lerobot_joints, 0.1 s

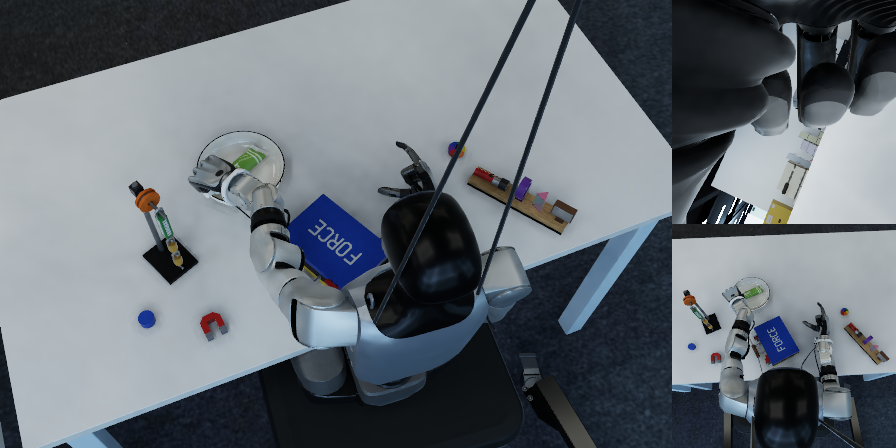R joints -3 -7 4 26 -19 -19 -13, 368 -100 68, 51 84 19, 79 -54 29, 84, tips -30 46 135, -27 149 126, -32 75 77, -47 78 73, -57 80 60. L joints -50 17 -26 59 38 41 -6, 454 226 54, 37 -20 -91, 77 61 18, 43, tips 11 70 134, 9 127 131, 14 82 77, 29 84 75, 42 84 66. Camera -418 243 1305, 49 -14 -86, -28 -96 0
{"right_j1.pos": -2.6, "right_j2.pos": -7.1, "right_j3.pos": 3.7, "right_j4.pos": 25.5, "right_j5.pos": -19.1, "right_j6.pos": -19.5, "right_j7.pos": -13.0, "right_grip.pos": 100, "right_thumb_x.pos": -30.5, "right_thumb_y.pos": 45.9, "right_thumb_z.pos": 135.3, "right_index_x.pos": -27.0, "right_index_y.pos": 149.5, "right_index_z.pos": 126.0, "right_middle_x.pos": -32.5, "right_middle_y.pos": 75.1, "right_middle_z.pos": 77.3, "right_ring_x.pos": -47.2, "right_ring_y.pos": 77.9, "right_ring_z.pos": 73.0, "right_little_x.pos": -56.9, "right_little_y.pos": 80.5, "right_little_z.pos": 59.7, "left_j1.pos": -49.6, "left_j2.pos": 16.9, "left_j3.pos": -26.4, "left_j4.pos": 59.4, "left_j5.pos": 37.5, "left_j6.pos": 41.0, "left_j7.pos": -5.6, "left_grip.pos": 51, "left_thumb_x.pos": 11.2, "left_thumb_y.pos": 69.7, "left_thumb_z.pos": 133.7, "left_index_x.pos": 9.2, "left_index_y.pos": 126.7, "left_index_z.pos": 131.5, "left_middle_x.pos": 14.0, "left_middle_y.pos": 81.8, "left_middle_z.pos": 76.6, "left_ring_x.pos": 29.1, "left_ring_y.pos": 83.9, "left_ring_z.pos": 74.7, "left_little_x.pos": 42.4, "left_little_y.pos": 84.4, "left_little_z.pos": 66.2}

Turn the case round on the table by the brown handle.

{"right_j1.pos": -2.6, "right_j2.pos": -7.1, "right_j3.pos": 3.7, "right_j4.pos": 25.5, "right_j5.pos": -19.1, "right_j6.pos": -19.5, "right_j7.pos": -13.0, "right_grip.pos": 100, "right_thumb_x.pos": -30.5, "right_thumb_y.pos": 45.9, "right_thumb_z.pos": 135.3, "right_index_x.pos": -27.0, "right_index_y.pos": 149.5, "right_index_z.pos": 126.0, "right_middle_x.pos": -32.5, "right_middle_y.pos": 75.1, "right_middle_z.pos": 77.3, "right_ring_x.pos": -47.2, "right_ring_y.pos": 77.9, "right_ring_z.pos": 73.0, "right_little_x.pos": -56.9, "right_little_y.pos": 80.5, "right_little_z.pos": 59.7, "left_j1.pos": -49.6, "left_j2.pos": 16.9, "left_j3.pos": -26.4, "left_j4.pos": 59.4, "left_j5.pos": 37.5, "left_j6.pos": 41.1, "left_j7.pos": -5.7, "left_grip.pos": 57, "left_thumb_x.pos": 11.4, "left_thumb_y.pos": 70.3, "left_thumb_z.pos": 133.6, "left_index_x.pos": 9.2, "left_index_y.pos": 126.7, "left_index_z.pos": 131.5, "left_middle_x.pos": 14.0, "left_middle_y.pos": 81.8, "left_middle_z.pos": 76.6, "left_ring_x.pos": 29.1, "left_ring_y.pos": 83.9, "left_ring_z.pos": 74.7, "left_little_x.pos": 42.4, "left_little_y.pos": 84.4, "left_little_z.pos": 66.2}
